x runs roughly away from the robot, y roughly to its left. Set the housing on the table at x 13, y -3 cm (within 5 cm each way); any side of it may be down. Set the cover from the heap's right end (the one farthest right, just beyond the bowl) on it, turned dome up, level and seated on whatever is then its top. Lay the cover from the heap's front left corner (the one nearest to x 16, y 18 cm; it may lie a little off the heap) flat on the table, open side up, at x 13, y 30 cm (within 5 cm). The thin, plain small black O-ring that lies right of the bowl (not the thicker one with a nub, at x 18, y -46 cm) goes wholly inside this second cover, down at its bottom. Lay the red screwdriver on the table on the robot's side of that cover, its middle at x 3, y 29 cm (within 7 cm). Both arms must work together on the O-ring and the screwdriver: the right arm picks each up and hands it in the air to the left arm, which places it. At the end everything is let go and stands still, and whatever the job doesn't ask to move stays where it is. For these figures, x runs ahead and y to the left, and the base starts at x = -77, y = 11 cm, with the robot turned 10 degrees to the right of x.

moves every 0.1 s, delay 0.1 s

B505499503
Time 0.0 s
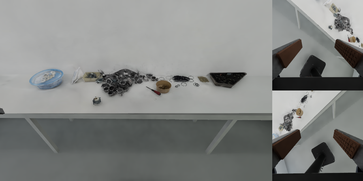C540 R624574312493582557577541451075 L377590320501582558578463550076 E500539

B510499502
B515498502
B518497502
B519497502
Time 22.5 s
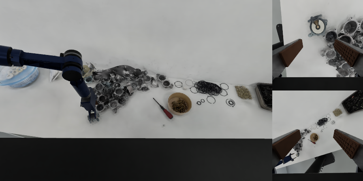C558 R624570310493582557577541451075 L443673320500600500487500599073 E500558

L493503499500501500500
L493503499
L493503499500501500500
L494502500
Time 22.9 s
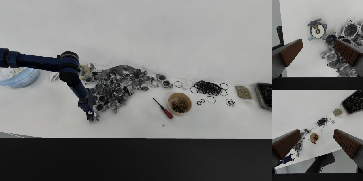C558 R624570310493582557577541451075 L440674319500600500489500599073 E500558

L495502500500501500500
L496502499
L496502499
L496502500500501500500
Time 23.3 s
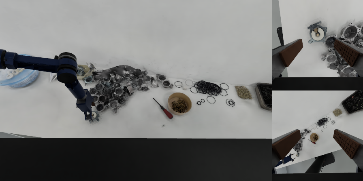C558 R624570310493582557577541451075 L438675319500600500490500599073 E500558

L497501500
L498501500
L497501500
L497501500500501500500
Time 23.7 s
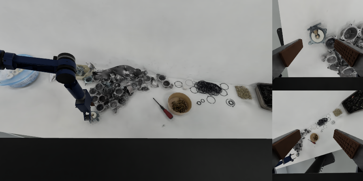C558 R624570310493582557577541451075 L437675319500600500491500600073 E500558

L498501500
L498501500
L498501500
L498501499
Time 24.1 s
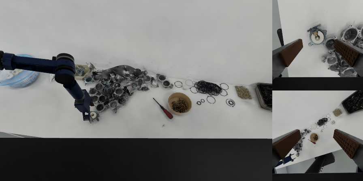C558 R624570310493582557577541451075 L436676319500600500492500600073 E500558

L498501499500501500500
L498501500
L498501500
L498501500
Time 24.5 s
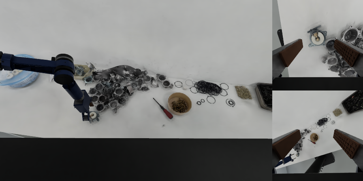C558 R624570310493582557577541451075 L435676319500600500492500600073 E500558

L497501500
hold
hold
hold
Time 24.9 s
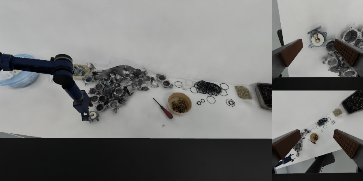C558 R624570310493582557577541451075 L434677319500600500492500600073 E500558

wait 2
L500506500
L500512499
L500513498
L500511498
L500511499
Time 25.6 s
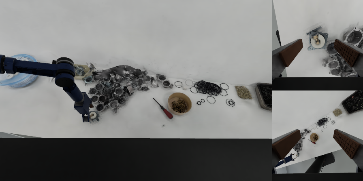C558 R624570310493582557577541451075 L434681318500600500493500600073 E500558

L500513499
L500514499
L500513500
L500508499
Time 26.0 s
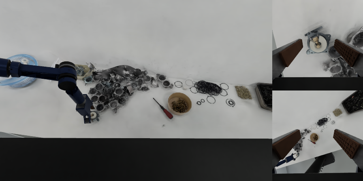C558 R624570310493582557577541451075 L434686318500600500492500600073 E500558

L500504499
L500502500500499500460
L500501500500499500460
L500500500500500500460
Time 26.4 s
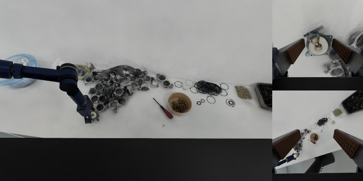C558 R624570310493582557577541451075 L434688318500600500492500600060 E500558

L500500500500500500460
L500500500500500500460
L500500500500500500460
L500496500
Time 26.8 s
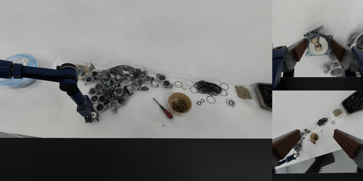C558 R624570310493582557577541451075 L434688318500600500492500600054 E500558

L500492500
L502490497
L504489495
L505488494
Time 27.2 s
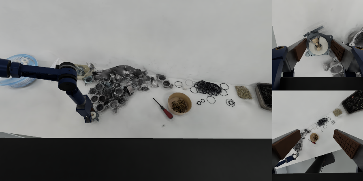C558 R624570310493582557577541451075 L435685317500600500492500600054 E500558

L505488494
L505489494
L504489494
L504490496
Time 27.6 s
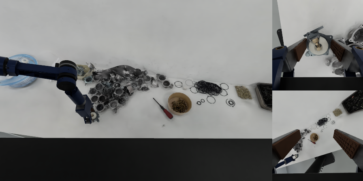C558 R624570310493582557577541451075 L437680314500600500492500600054 E500558

L504490496
L504489494
L504489494
L504488494
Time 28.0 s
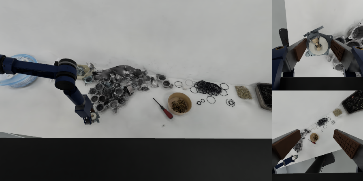C558 R624570310493582557577541451075 L438676312500600500492500600054 E500558

L504488494
L505489494
L504491495
L502495498
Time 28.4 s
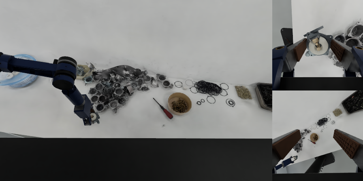C558 R624570310493582557577541451075 L440671309500600500492500600054 E500558

hold
hold
hold
L504501502500499500490
L514502507500496500490
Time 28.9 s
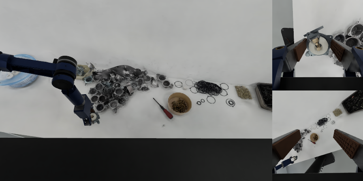C558 R624570310493582557577541451075 L441670309500600500492500600054 E500558

L527504511500492500490
L541504513500489500490
L552504513500487500490
L559503511500485499490
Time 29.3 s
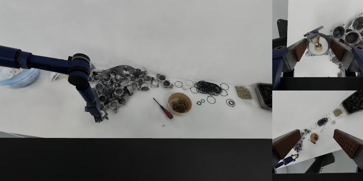C558 R624570310493582557577541451075 L457672315500600500474500597054 E500558

L562501506500485499490
L561499501500486500490
L558497496500487500490
L549497495500489500490
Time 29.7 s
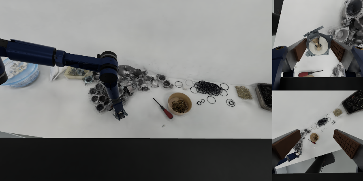C558 R624570310493582557577541451075 L479672317500600500454500589054 E500558

L538498492500492500490
L522498494500495500490
L508499497
hold
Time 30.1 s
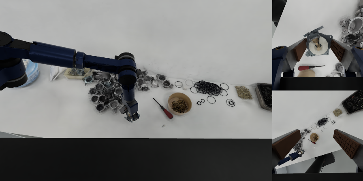C558 R624570310493582557577541451075 L492671315500600500445500584054 E500558

hold
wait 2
L502505503
L503510506
L503512506
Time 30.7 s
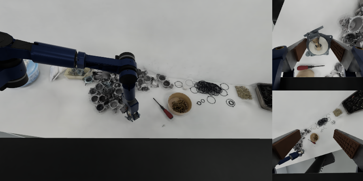C558 R624570310493582557577541451075 L493673317500600500444500583054 E500558

L504512505
L503510504
L503510504
L504512505
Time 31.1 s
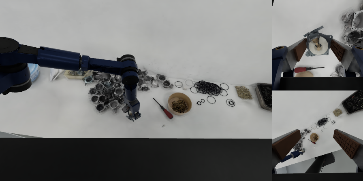C558 R624570310493582557577541451075 L494677319500600500444500583054 E500558

L504512506
L503512505
L503510504
L503510505
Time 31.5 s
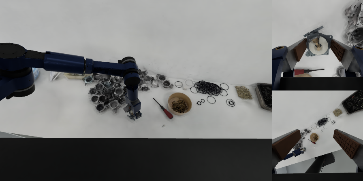C558 R624570310493582557577541451075 L496682321500600500444500583054 E500558

L504511506
L502507504
L501503500
L500503500
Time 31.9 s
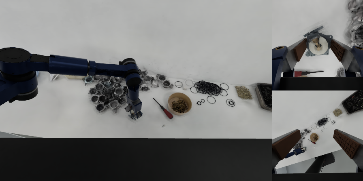C558 R624570310493582557577541451075 L497686323500600500444500583054 E500558

L500503500
L500503500
L500502500500500500522
L500501500500500500522
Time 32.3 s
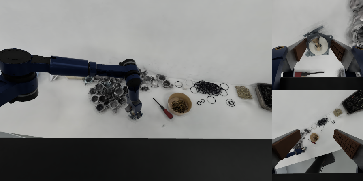C558 R624570310493582557577541451075 L497687323500600500444500583054 E500558

L500500500500500500520
L500500500500500500507
hold
hold
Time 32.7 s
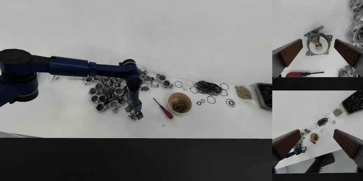C558 R624570310493582557577541451075 L497687323500600500444500583074 E500558

hold
L500494500
L500488500
L501486500
L500486500
L500486500
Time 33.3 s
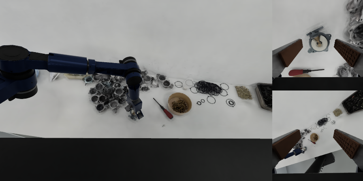C558 R624570310493582557577541451075 L497682323500600500445500583074 E500558

L500486501
L500486501
L500489501
L500495501
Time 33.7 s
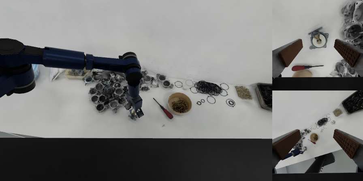C558 R624570310493582557577541451075 L497676323500600500445500583074 E500558

hold
hold
hold
L500500497499499500500
L499500490496494499500
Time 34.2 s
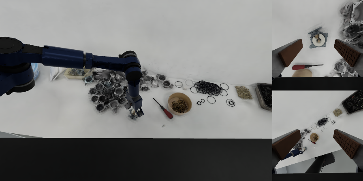C558 R624570310493582557577541451075 L497676323500600500444501583074 E500558

L498499481491489498500
L497497473487484497500
L498493468484479497500
L499488464481475497500
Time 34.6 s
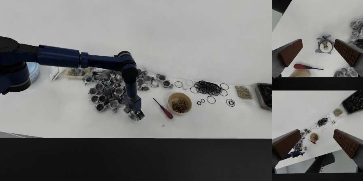C558 R624570310493582557577541451075 L497674313505599484429515569074 E500558

L501482462479472498500
L502476464477470499500
L504471468475468500500
L506467472474468501500
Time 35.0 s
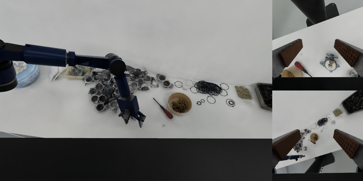C558 R624570310493582557577541451075 L498665296521588458408533523074 E500558

L507463478474469502500
L507462485474471503500
L507463492475473504500
L506465497476476504500
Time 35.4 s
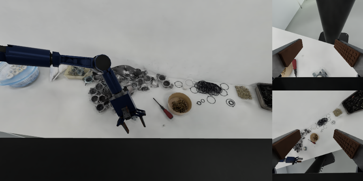C558 R624570310493582557577541451075 L502649287543568441410527466074 E500558

L506468501479480503500
L504475504483484503500
L502482504488488502500
L501490503493493501500
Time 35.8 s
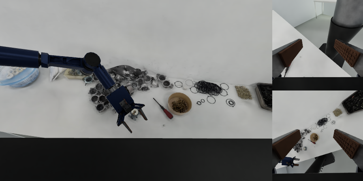C558 R624570310493582557577541451075 L504636288558552438424508436074 E500558

L500497501497498501500
hold
hold
hold
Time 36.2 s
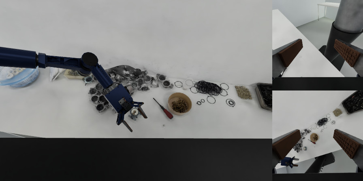C558 R624570310493582557577541451075 L504634288560550438427504432074 E500558

hold
L501498501499499500500
L502492503495495501500
L502484505489490502500
L503477509483485503500
L503471514478482504500
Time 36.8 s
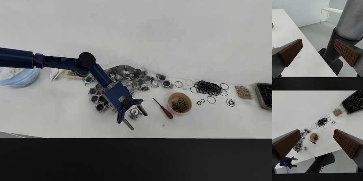C558 R624570310493582557577541451075 L506629290566544439435494425074 E500558

L501467520474480505500
L499466526471478505500
L497466532468477505500
L494468538466477505500
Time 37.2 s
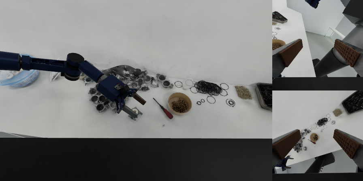C558 R624570310493582557577541451075 L506614299582525449462455419074 E500558

L491470543465477504500
L486474546465477504500
L483478546465479503500
L480483545467481501500
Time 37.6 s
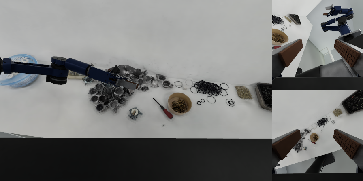C558 R624570310493582557577541451075 L502601318596508471491415447074 E500558

L479488542470482501500
L480493535474485501500
L482496528479488500500
L486498520484492499500
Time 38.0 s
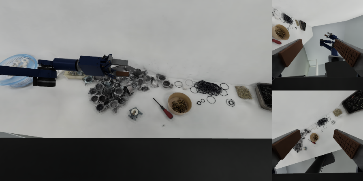C558 R624570310493582557577541451075 L492597336600501497500400492074 E500558

L492499512491496499500
L497500505498498500500
hold
hold
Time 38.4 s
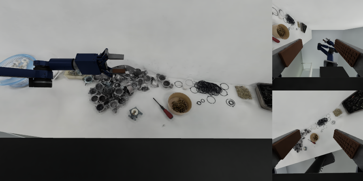C558 R624570310493582557577541451075 L490596339600500501500400500074 E500558

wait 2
R501499500
R504497502499503500500
R507493504499506501500
R511490505498508500500
R513487508498510500500
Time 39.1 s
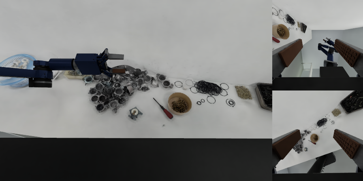C558 R627567311496583556573541445075 L490596339600500501500400500074 E500558

R515484510498512500500
R514481514497513499500
R512480520497513498500
R510480525498514498500
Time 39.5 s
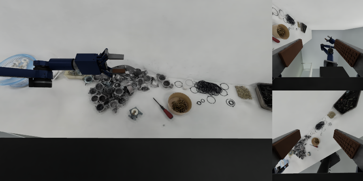C559 R632559318506584553560539431075 L490596339600500501500400500074 E500558

R505481530498514498500
R499484537498512497500
R492490543498511496500
R485499548498510497500
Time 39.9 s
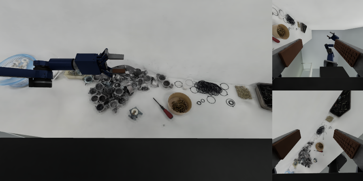C559 R632552334519585550545537419075 L490596339600500501500400500074 E500558

R478509552498508497500
R470521554497507497500
R463533554497505498500
R458546550496503499500
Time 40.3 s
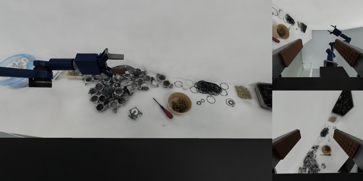C559 R621557355526585546537535414075 L490596339600500501500400500074 E500558

R455558544495503500500
R450568536495501501500
R450577525494500502500
R450579516494501503500
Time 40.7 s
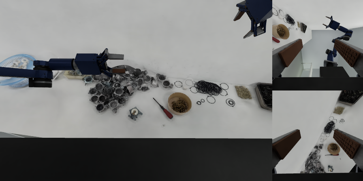C559 R601582373525588540532531411075 L490596339600500501500400500074 E500558

R453579507493501504500
R456578498493500504500
R459571491493500504500
R464560488494500504500
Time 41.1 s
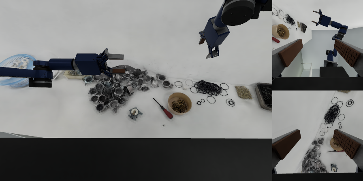C558 R581615376520593531529525408075 L490596339600500501500400500074 E500558

R473549487495501504500
R481536488496501503500
R489520493
R496507498
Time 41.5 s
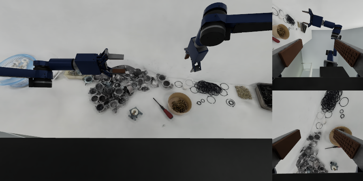C558 R570634372516595525526521406075 L490596339600500501500400500074 E500558

hold
hold
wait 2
R497505501
R491517505498501502500
